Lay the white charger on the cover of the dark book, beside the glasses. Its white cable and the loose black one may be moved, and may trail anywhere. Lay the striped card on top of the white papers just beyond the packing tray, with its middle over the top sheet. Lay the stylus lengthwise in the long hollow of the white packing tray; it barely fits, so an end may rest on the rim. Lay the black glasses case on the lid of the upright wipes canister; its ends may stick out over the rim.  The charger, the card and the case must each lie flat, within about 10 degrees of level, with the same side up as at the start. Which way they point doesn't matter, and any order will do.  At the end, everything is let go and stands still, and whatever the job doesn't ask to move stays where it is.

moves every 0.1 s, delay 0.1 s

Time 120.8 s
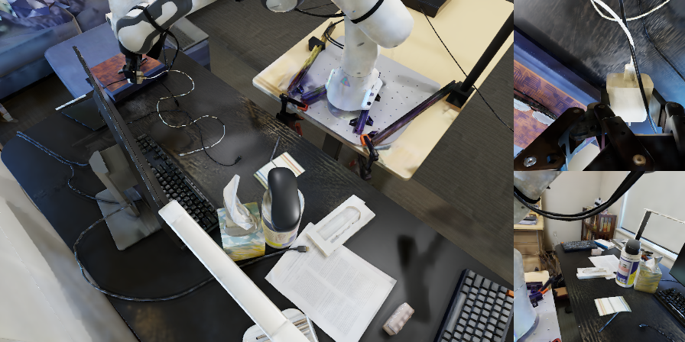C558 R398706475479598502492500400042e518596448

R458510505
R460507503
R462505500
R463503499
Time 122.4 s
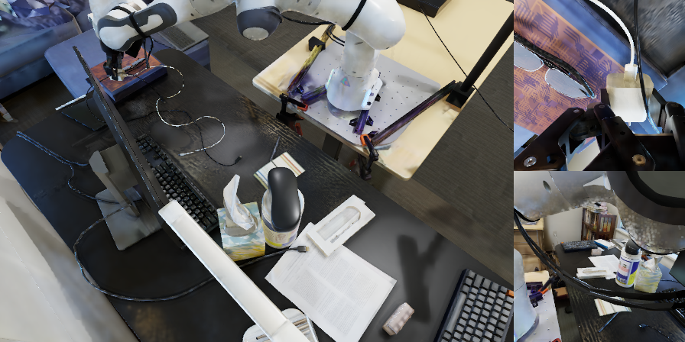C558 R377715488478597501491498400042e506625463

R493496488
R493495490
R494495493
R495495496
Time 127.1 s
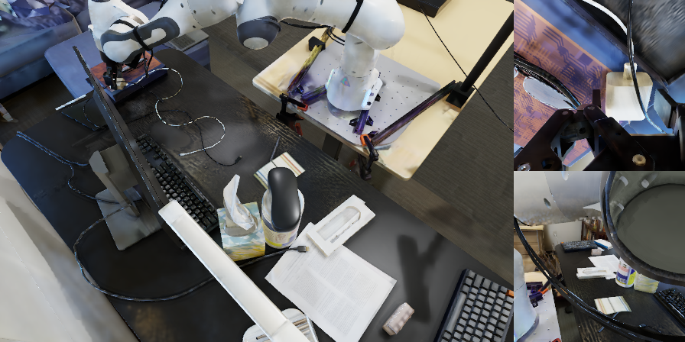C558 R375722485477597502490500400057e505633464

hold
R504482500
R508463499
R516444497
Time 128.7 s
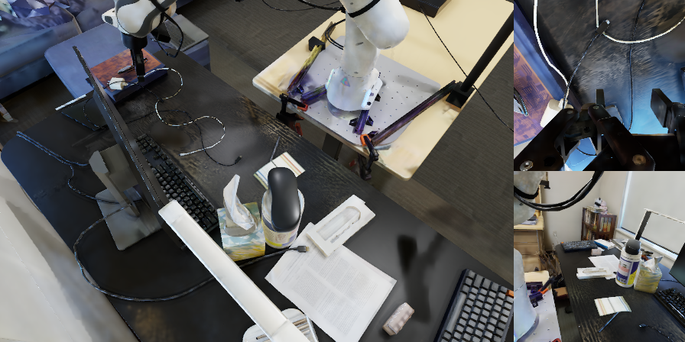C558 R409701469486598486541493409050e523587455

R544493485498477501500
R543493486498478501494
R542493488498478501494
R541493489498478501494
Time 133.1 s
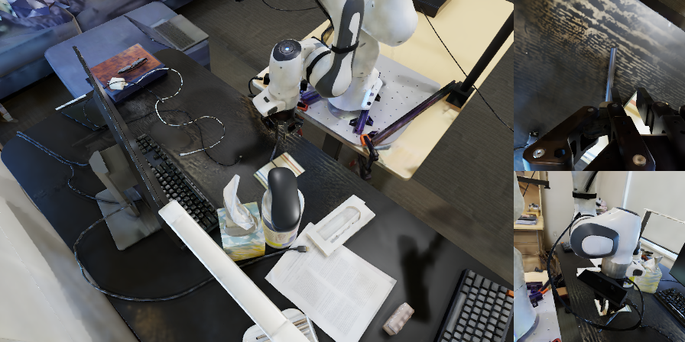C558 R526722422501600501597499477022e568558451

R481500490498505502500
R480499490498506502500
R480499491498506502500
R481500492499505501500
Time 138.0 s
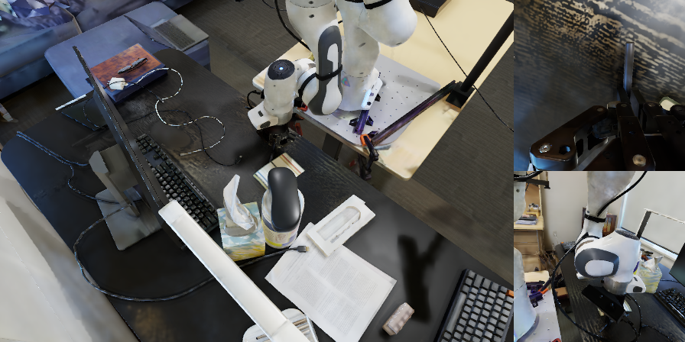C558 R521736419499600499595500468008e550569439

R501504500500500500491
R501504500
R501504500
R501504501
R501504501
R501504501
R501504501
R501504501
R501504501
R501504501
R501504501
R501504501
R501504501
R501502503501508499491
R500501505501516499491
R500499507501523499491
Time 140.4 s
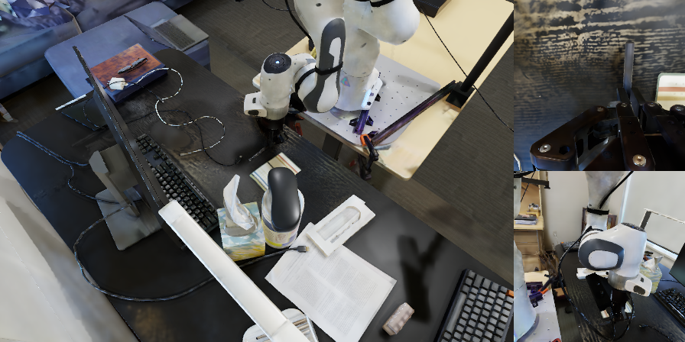C558 R519727418498600502565503424008e560563442

R545470469499504497491
R543479471499503497491
R541485471500502497491
R540488470
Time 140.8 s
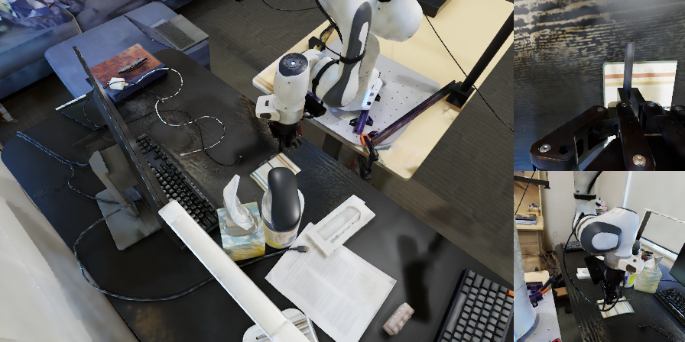C558 R528722408499600501563501422008e569559445

R539488468
R537488466
R535488465501500498491
R535488465
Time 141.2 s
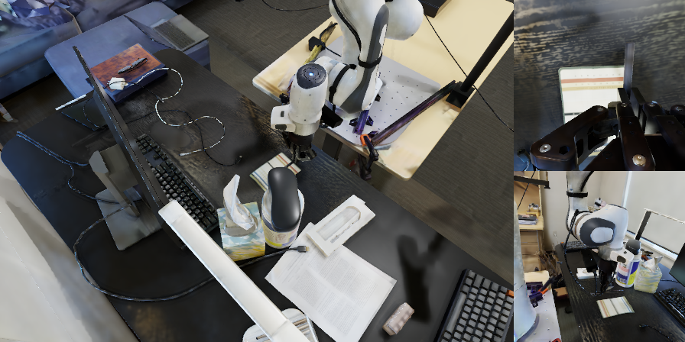C558 R539721397500600501563500422008e572559443

R534489465502500497491
R533491465502500497491
R533492465502501497491
R533494465502501497491
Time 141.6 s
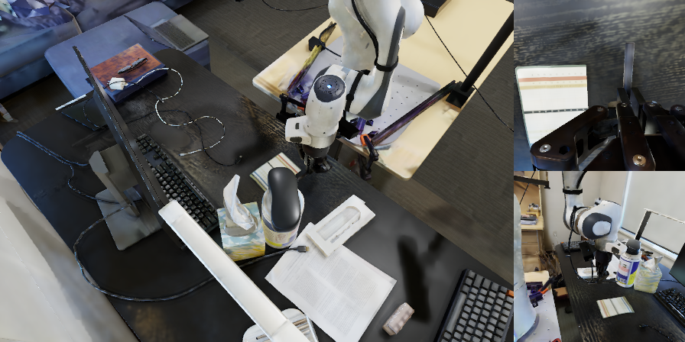C558 R549719384501600501563500423008e575560440

R534495465503501497491
R534495465503501497491
R534495465503501497491
R534496465503501498491
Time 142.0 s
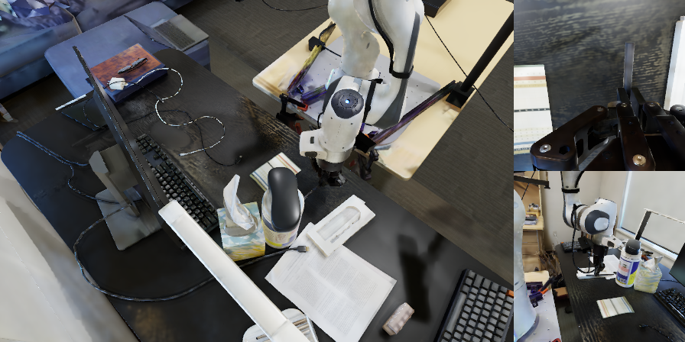C558 R559719373502600502563500422008e577561436

R533497465503501498491
R533497465503500498491
R528507469503500498491
R523515475503500498491
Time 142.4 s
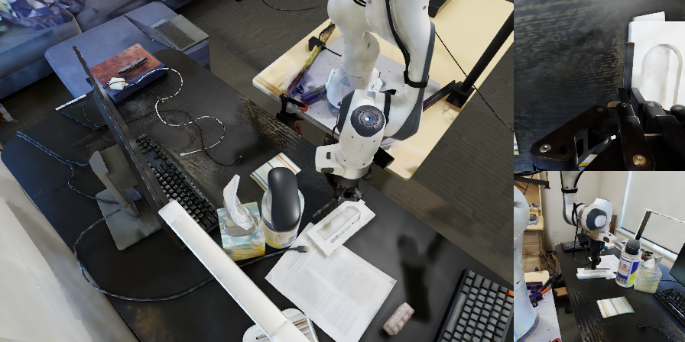C558 R568719361504600502563499422008e578564430

R518520481503500498491
R514520485
R509518489
R506515493
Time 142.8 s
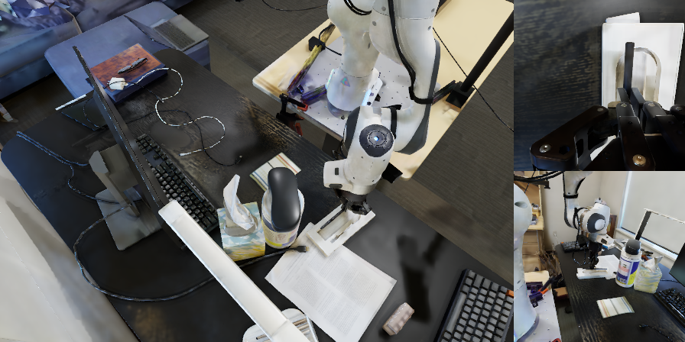C558 R572725357505600504562500422008e578568423

R504511496
R503508498
R502503498
R502502499
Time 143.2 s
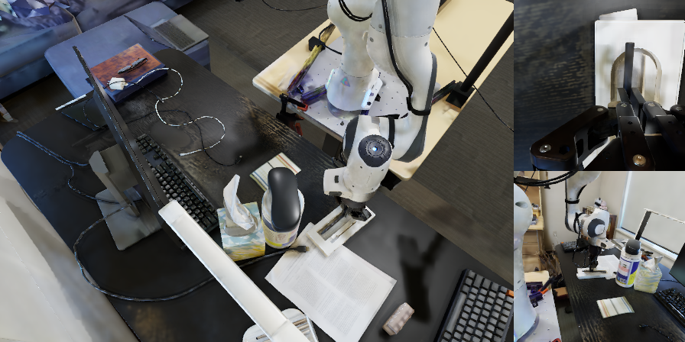C558 R573731356506600504562500422008e577571418

R502502499
R502503500
R502503500
hold
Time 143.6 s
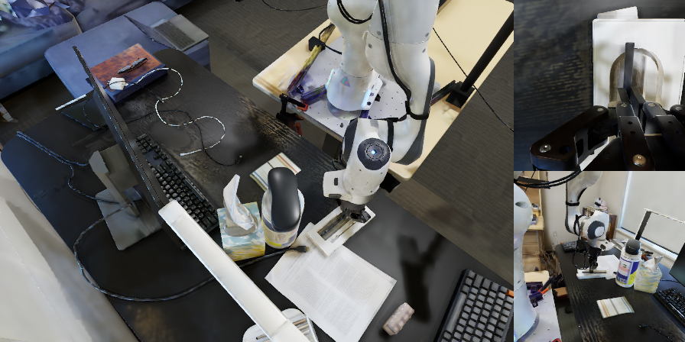C558 R573733355506600504562500422008e576573416

R501497501
R501497501
R501497501
R501497501
R500497502
R500497502
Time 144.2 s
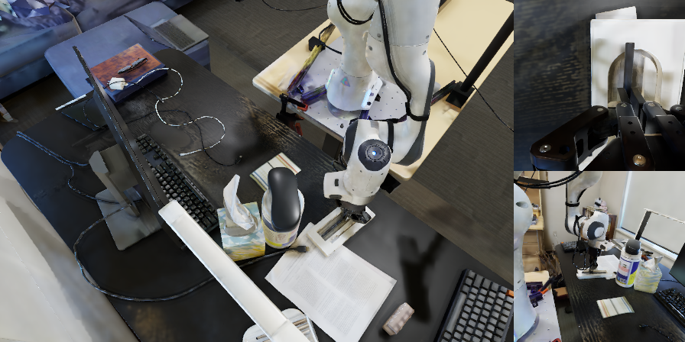C558 R574733355506600504563500422008e576573415

R499497502
R499497502
R499497502
R499497502
R500497502
R500497502
R500497502
R500497502
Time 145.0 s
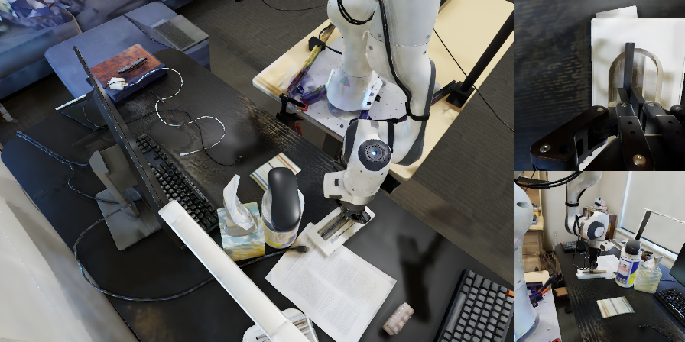C558 R573733355505600504563500422008e576573416

R501498501
R501498501
hold
hold
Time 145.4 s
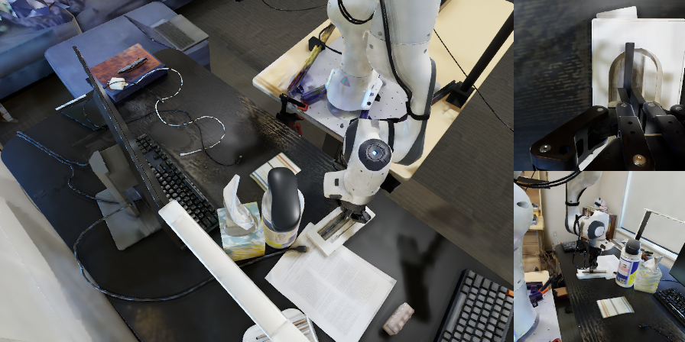C558 R573732355505600504563500422008e577573416

hold
hold
hold
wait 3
R500500500500500500514
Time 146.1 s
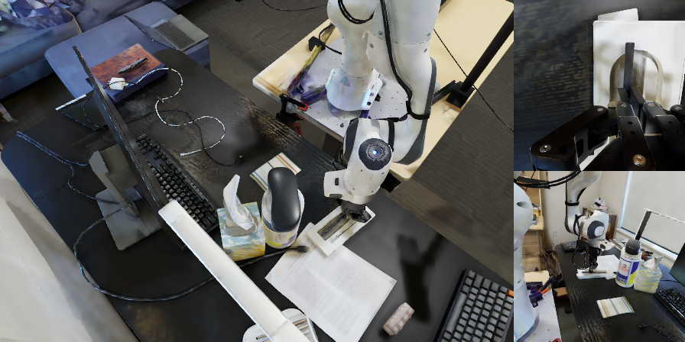C558 R573732355505600505563500422008e577572416

R500500500500500500510
R500500500500500500510
hold
R500499500
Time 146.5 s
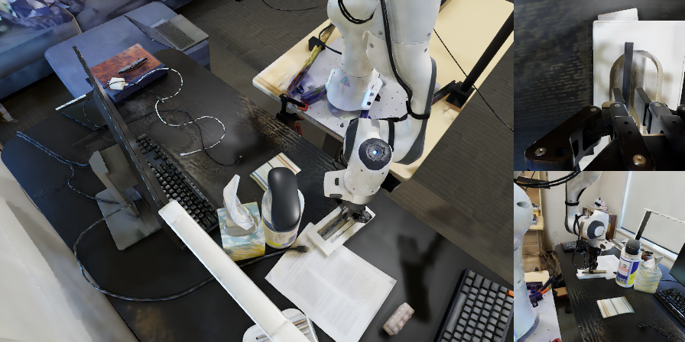C558 R573732355505600505563500422018e577572416

R500498500
R498480503
R496462507
R485452521
R474448535
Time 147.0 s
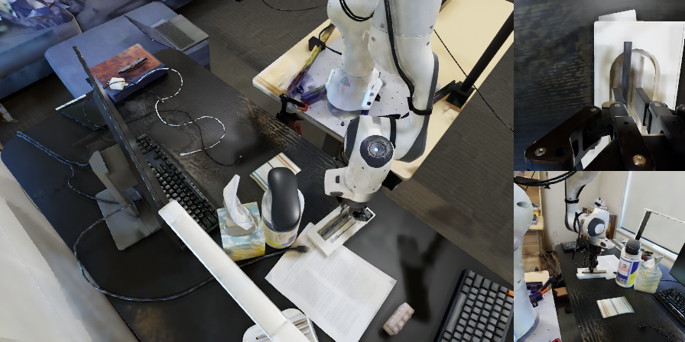C558 R573728356505600505562501422018e577570420

R464461542499499501500
R459476543
R460488540498497501500
R461496536498497501507
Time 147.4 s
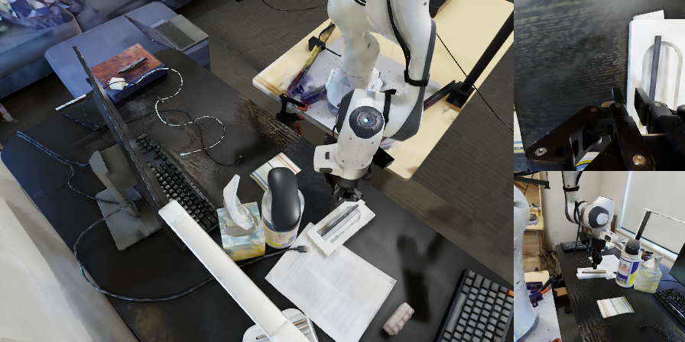C558 R562716368504600504561501421018e578562434

R460499532498497501507
R459499529497497501505
R458499528497496501500
R457498527497496502500
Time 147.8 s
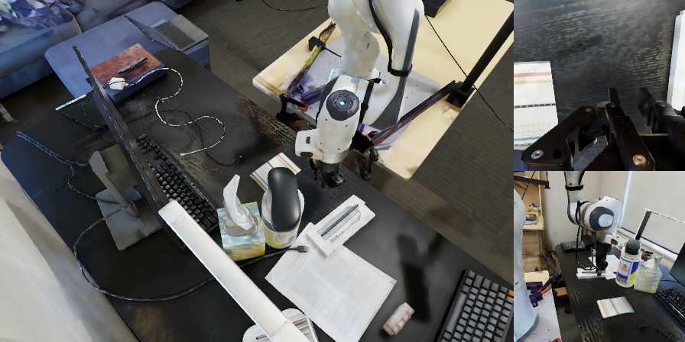C558 R551716378504600504562501421025e576560440

R457498527497497502500
R457498527497497502506
R456498528497496502506
R456498528497496503505
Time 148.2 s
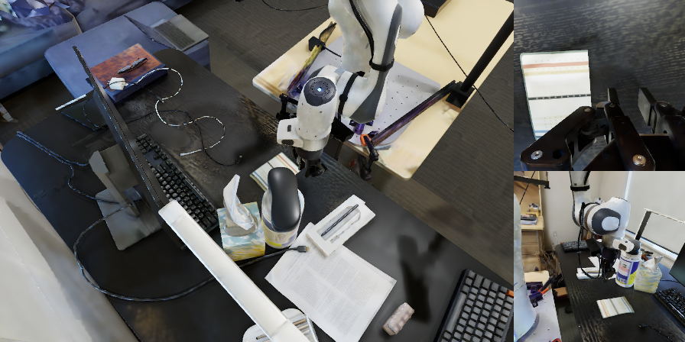C558 R540716386503600503562501421031e574559443

R456499528497496503500
R456500528497496503500
R457500528497495503500
R467500520497496503500
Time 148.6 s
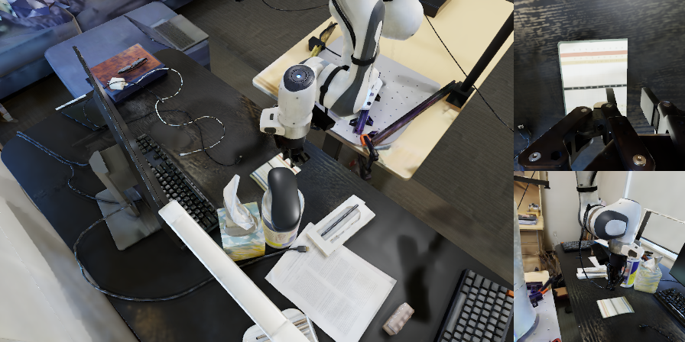C558 R530717394502600502562500421031e572559445

R471503517498496502500
R474506514498497502500
R475508513498497502500
R475509512498497502500
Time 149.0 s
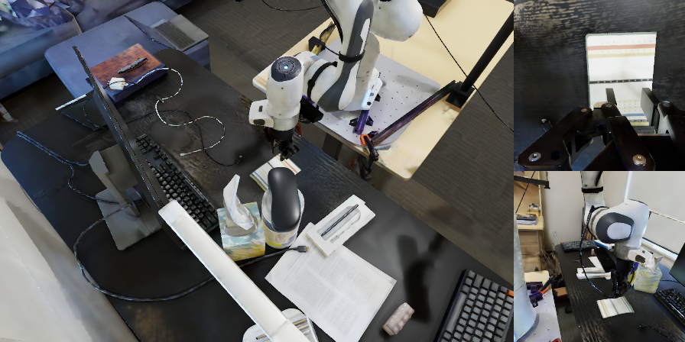C558 R523717400501600501563500422031e570559446

R477511511499497501500
R479511509
R480510507
R480509505500498502500
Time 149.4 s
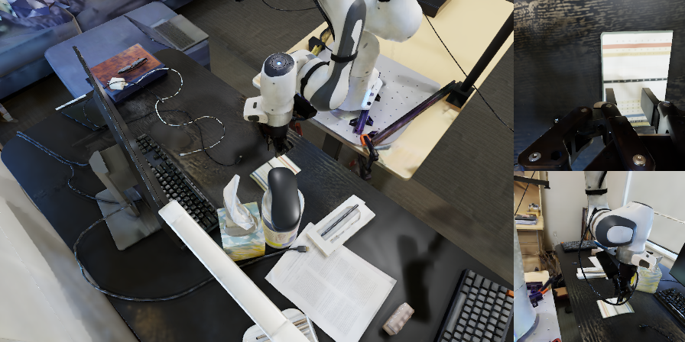C558 R520718404501600500563499422031e568559446

R481508503499498502500
R481509503499497502500
R481509503499497502500
R482509502
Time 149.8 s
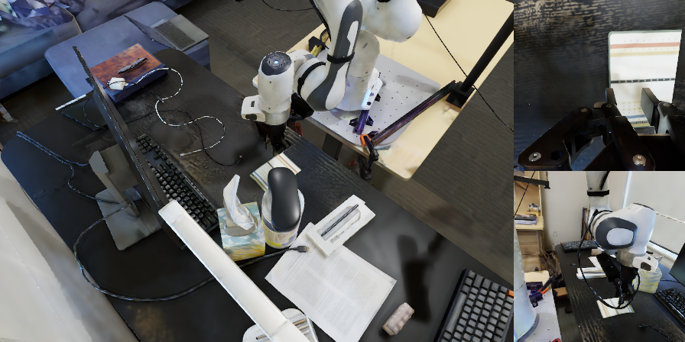C558 R518719405501600500563499422031e567560446

R484508501
R485507499
R486506498
R486506498
